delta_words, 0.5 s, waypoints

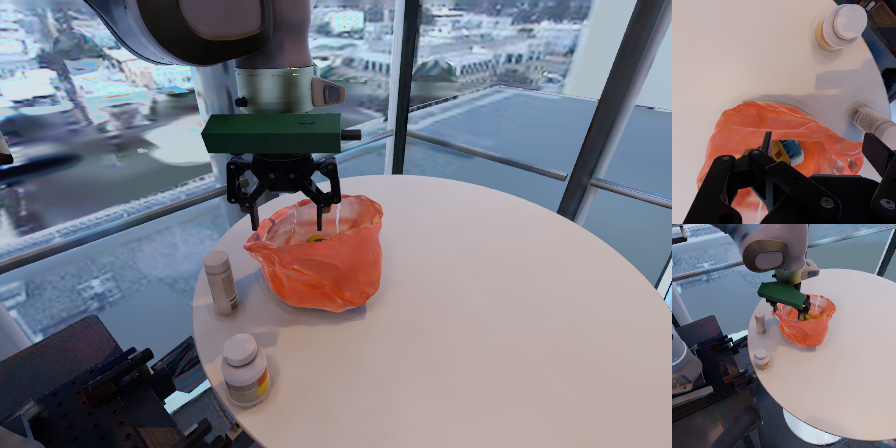R -74 263 412, -2 100 -3, -100 -2 0, 89. Camera 454, -1 53 85, 100 2 0

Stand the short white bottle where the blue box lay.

R left 57 down 65 near 123 tipaway 2 cw 26 tipright 2 close 1
